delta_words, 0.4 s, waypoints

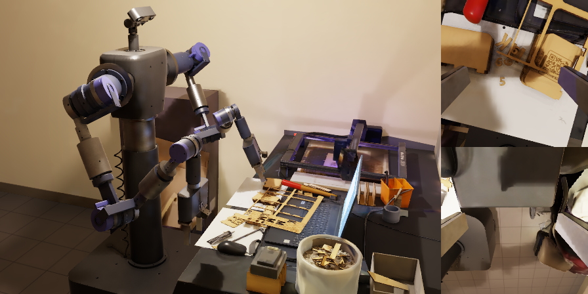R -89 774 1297, -2 100 -1, -35 -2 -94, 90. L 183 792 1825, 39 92 -4, -9 0 -100, 90. Camera 895, 0 34 94, 100 0 0

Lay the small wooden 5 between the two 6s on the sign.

R left 1 down 1 away 2 tipaway 0 L left 11 down 30 away 16 tipaway 1 tipleft 15 close 59
